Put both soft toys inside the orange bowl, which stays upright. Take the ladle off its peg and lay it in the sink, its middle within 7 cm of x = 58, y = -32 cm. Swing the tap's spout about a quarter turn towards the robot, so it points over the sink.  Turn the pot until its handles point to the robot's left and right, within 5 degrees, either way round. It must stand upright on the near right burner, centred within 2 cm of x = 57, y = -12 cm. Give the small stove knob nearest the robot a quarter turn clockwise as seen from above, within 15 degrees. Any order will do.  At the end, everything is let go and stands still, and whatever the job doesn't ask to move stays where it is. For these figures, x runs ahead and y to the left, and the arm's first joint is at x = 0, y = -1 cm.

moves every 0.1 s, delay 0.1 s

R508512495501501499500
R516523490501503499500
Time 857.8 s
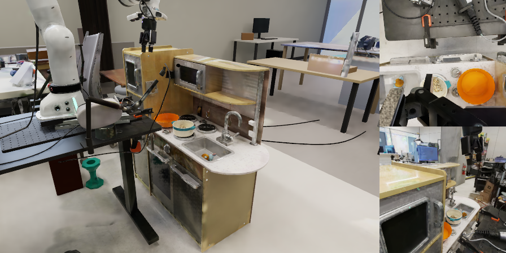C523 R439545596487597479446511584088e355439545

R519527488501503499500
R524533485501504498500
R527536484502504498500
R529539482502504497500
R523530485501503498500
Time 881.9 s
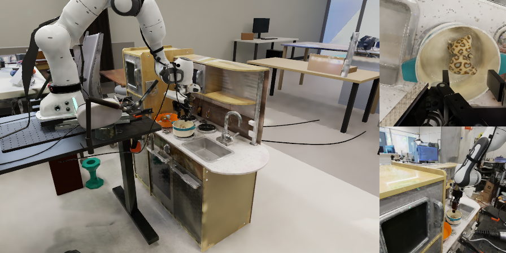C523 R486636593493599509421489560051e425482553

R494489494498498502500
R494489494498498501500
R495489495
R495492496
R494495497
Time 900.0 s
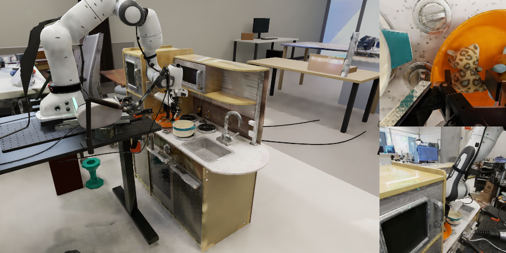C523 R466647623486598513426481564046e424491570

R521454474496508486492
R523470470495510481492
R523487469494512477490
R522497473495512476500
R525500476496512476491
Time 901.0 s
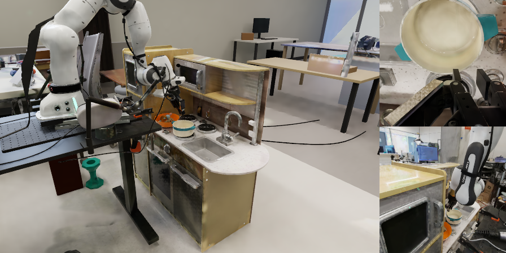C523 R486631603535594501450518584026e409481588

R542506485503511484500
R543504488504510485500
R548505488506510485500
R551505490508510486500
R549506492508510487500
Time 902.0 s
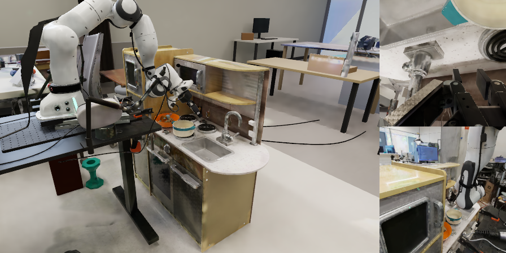C523 R513629590560580501482512598026e416496589

R557510501511508487500
R557513505509506486500
R553515509507504486500
R547516512505502487500
R540515513504500489500
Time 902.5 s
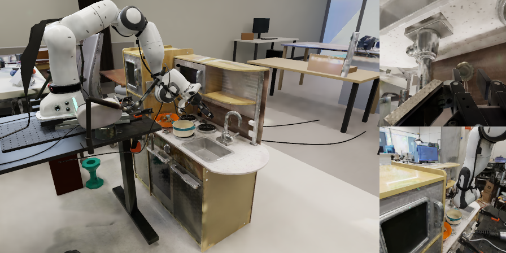C523 R530629588569572503493502600026e422506584

R533513511503500490500
R529511509502499491500e502542502
R525510507501499492500
R522509508500498492500
R519509510499498493500
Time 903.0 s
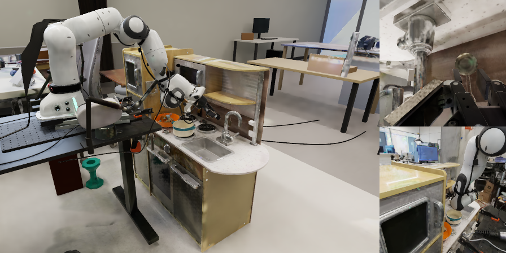C523 R539631589574567504496499600026e423516584

R517509512499498493500
R516508512499498494500
R515508512499498494500
R512508510499498495500
R509508508499498496500
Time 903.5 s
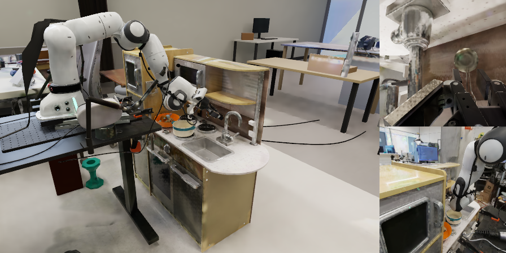C523 R543632590577563504495499600026e423521585

R507508507499498496500
R505507507499499497500
R505507507499499497500
R504506507499499497500
R503506506499498497500
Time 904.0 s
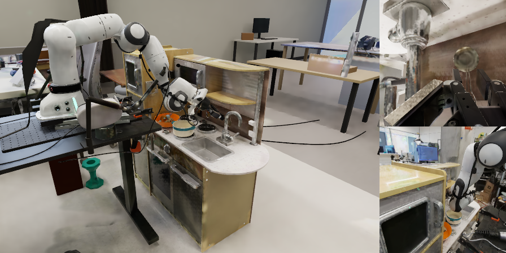C523 R544633591578562504495499600026e423524585

R502505505
R502502502
R502499499
R502497498
R501497499
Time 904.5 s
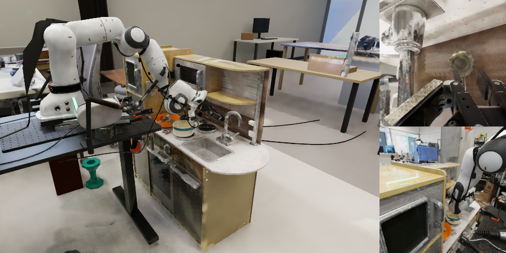C523 R545635592580560505493500600026e423528585

R500498499
R499499499
R498499499
R498499499
R498499499
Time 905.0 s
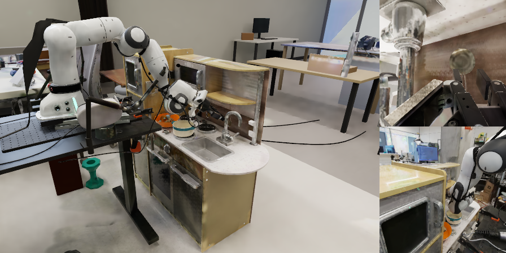C523 R545634592580560505493500600026e423528585

R498499499
R498499499
R498499499
R498499499
R498499499
R498499499
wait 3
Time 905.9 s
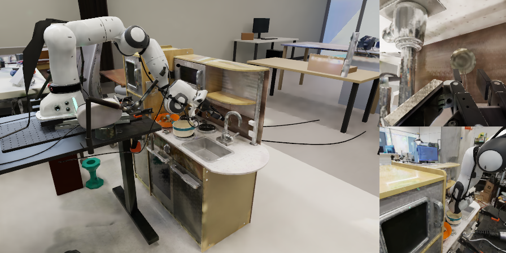C523 R545634592580560505493500600026e423528585

hold
hold
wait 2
R509500502500501497500
R517500502500501494500
R518500503500501493500
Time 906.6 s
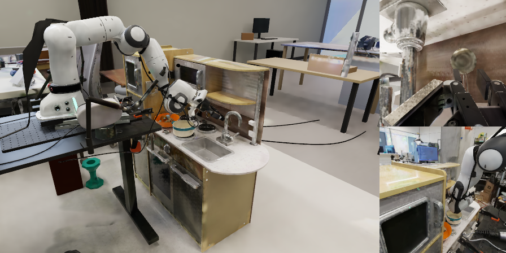C523 R545633592580560505494500600026e423528585

R521502506500500492500
R520505508500500491500
R520506509500499491500
R518506511500498492500
R517506513500498492500
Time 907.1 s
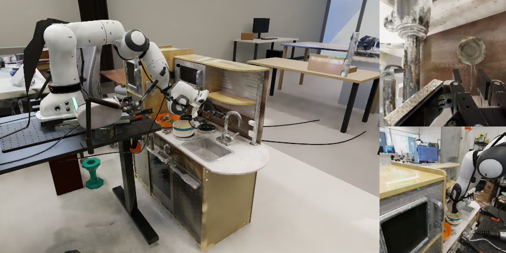C523 R550632590584555502497500600026e422533585

R516505513500498492500
R516505514500498492500
R514506516500497493500
R511507516500497494500
R507508515500497496500
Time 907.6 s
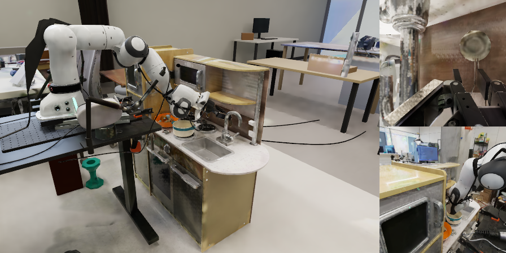C523 R555632590588548502498500600026e421541584

R505507515500497498500
R503507515500497499500
R503505514
R503505513
R502505512
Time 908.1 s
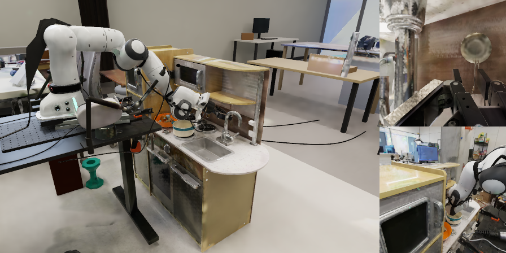C523 R556632591588547502497501600026e420545583

R502503511
R502501509
R502499505
R502498501
R501498498
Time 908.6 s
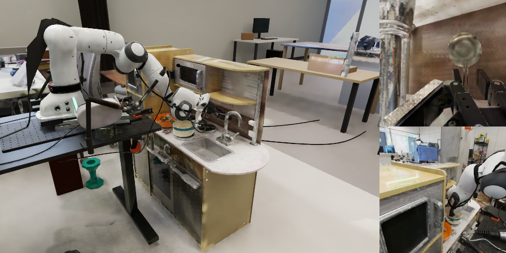C523 R556634594589546504494501600026e419548583

R500499497
R500500497
R499500497
R499500498
R499500498
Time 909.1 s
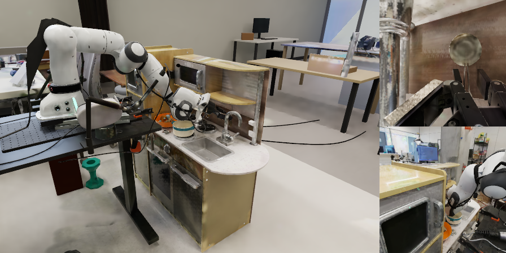C523 R556633594589546504495500600026e419548583

R499500498
hold
hold
hold
hold
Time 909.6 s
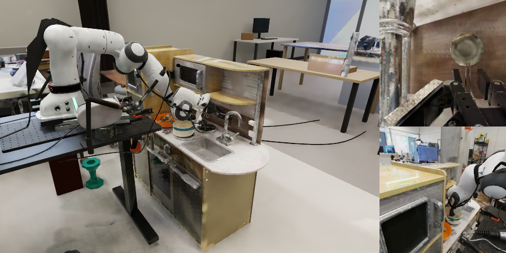C523 R556634593589546504495501600026e419548583

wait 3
R499498501500500500485
R499498501500500500485
R499498501500500500477
R499499501500500500486
R499499501500500500489
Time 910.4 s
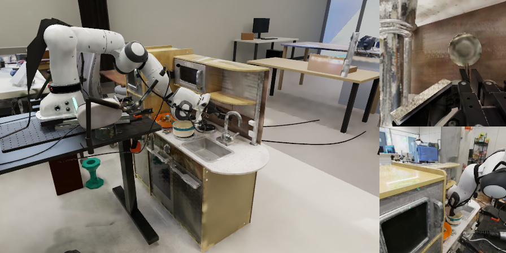C523 R556634593589546504495501600009e419548583

R499499501500500500492
R499497501500500499492
R499495500500500499492
R498493498
R497491497
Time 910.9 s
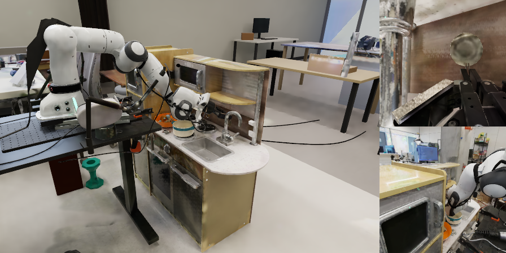C523 R556633594589546504495501600008e419546583

R495492495500500502492
R494493494500500504492
R494494493500500504492
R495495491500501504492
R497496491
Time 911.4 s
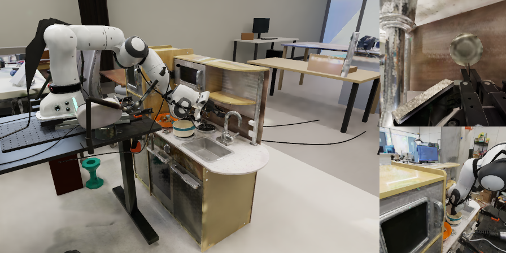C523 R554631594587549505494501600008e420541585

R498497493
R500498494
R501499495
R502499495
R503499495
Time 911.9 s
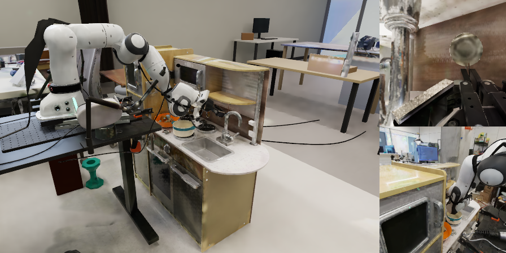C523 R553631593586551504495501600008e421537585

R503498496
R503498497
R502498498
hold
hold
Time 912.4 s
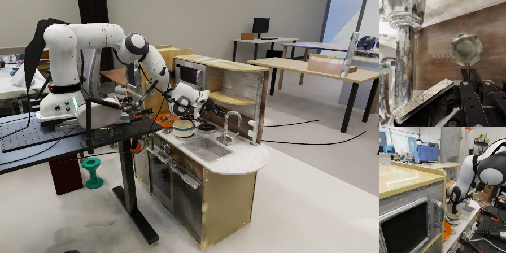C523 R553631591586551504495501600008e421537585

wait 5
R499500499500500501492
R496500497500500502492
R495500496
R493500493500500504492
R491500492500501504492
R491500492500501504492
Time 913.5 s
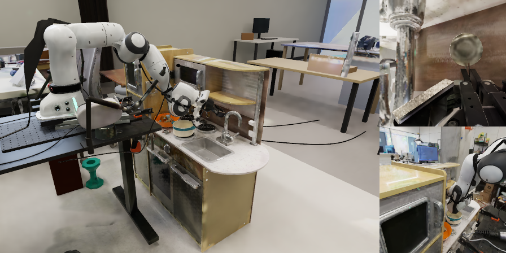C523 R553631591585552505494500600008e422535584

R490500492500501504492
R488500493500501505492
R489500493500501504492
R489500491500501504492
R489500491500501504492
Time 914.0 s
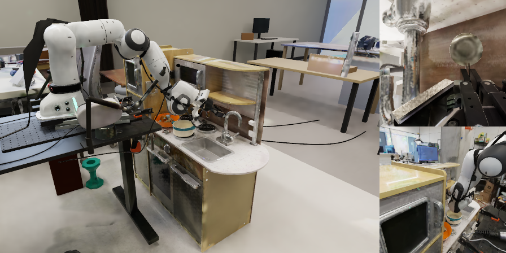C523 R550631590583555505494500600008e423531583

R489501491500501504492
R491500492500501503492
R493500493e498493505
R495500495e497495505
R496500494
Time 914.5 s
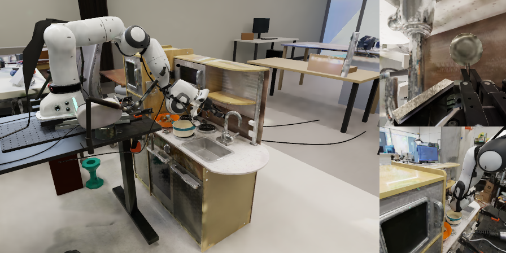C523 R548631589582558506494499600008e424528583

R497500494
R497500495
R497499497
R498499498
hold
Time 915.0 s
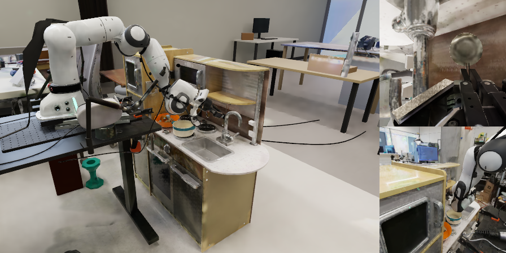C523 R548631588581558505495499600008e424527584

hold
hold
hold
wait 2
R487500502499501506492
R472499503499501511492
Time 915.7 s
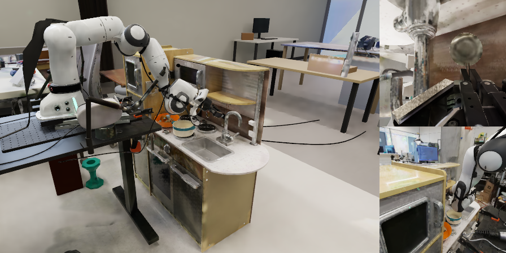C523 R547631587581558504495500600008e423525584

R459499502499501518492
R450497501499502523492
R451498496498503527492
R454499491499503528492
R461501486499504528492
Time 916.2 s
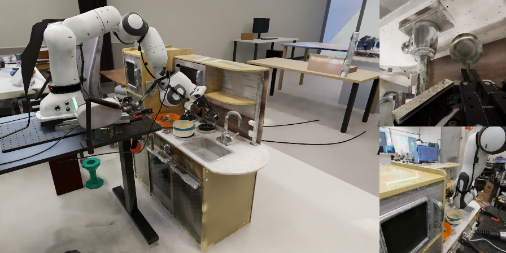C523 R535632588567574502496501600008e423511584

R467503482499504528492
R474506479498504527492
R478507479498503527492
R481510478498502526492
R485513478498501526492
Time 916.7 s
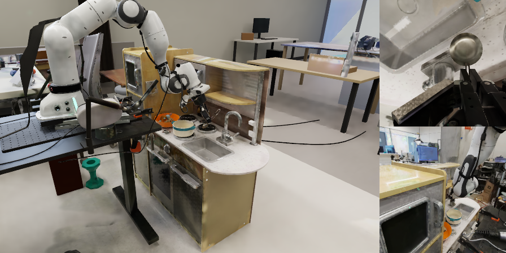C523 R523635581538593496503504600008e425496574

R488519475496500525492
R490525472495499524492
R497520480497499517492
R500527481496497513492
R500534479495496511492
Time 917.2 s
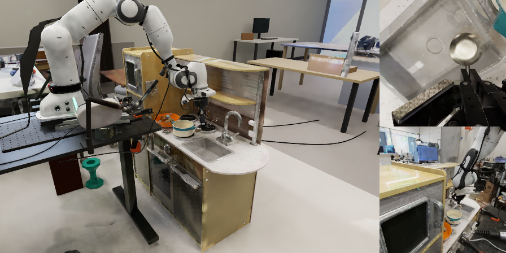C523 R515640570509599489504511599008e427495565

R498540476494495511492
R500547475493495509492
R503550475494495508492
R505552477494494506492
R508551484496495504492
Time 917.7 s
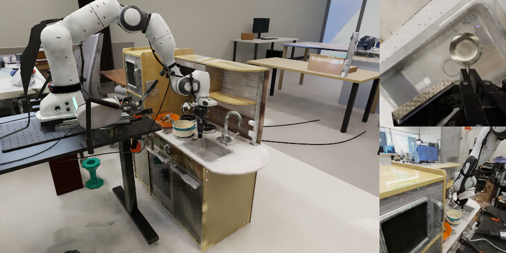C523 R509651562496598481499519598008e430504564

R510547491498496502492
R512542496499497501492
R513535498
R513530499
R513523499
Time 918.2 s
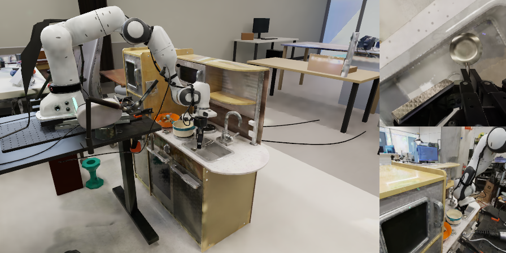C523 R508665559494597478496522597008e432516564

R512520499
R511518499
R510518499
R509519499
R509519499
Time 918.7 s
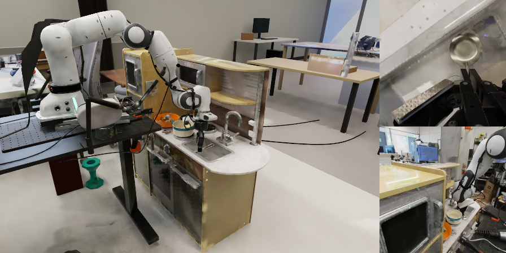C523 R509669559495597477495522597008e432521564

R508518499
R508515499
R508512499
R508510500
R508508500
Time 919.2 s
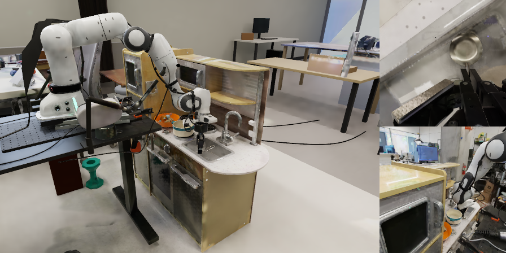C523 R510672558494597477495523597008e432524564

R508507500
R507505500
R506503501
R505501502
R503500503
